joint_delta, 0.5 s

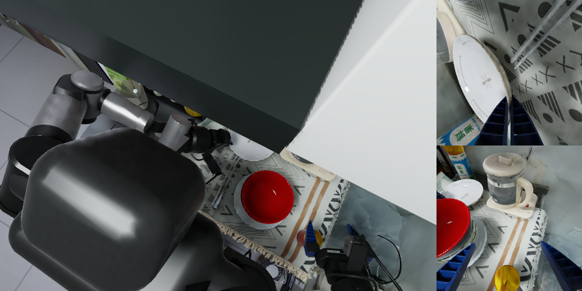R joints 47 -38 -47 -125 74 -59 34, 240 -405 202, 73 34 -60, 41 -91 -1, 102. L joints -53 44 -80 -114 -166 -51 -57, 366 -23 46, 47 -46 -75, -53 53 -66, 3. Camera 89 -132 963, 26 15 -96, 50 -87 0

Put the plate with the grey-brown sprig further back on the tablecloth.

L533487515524488513525519
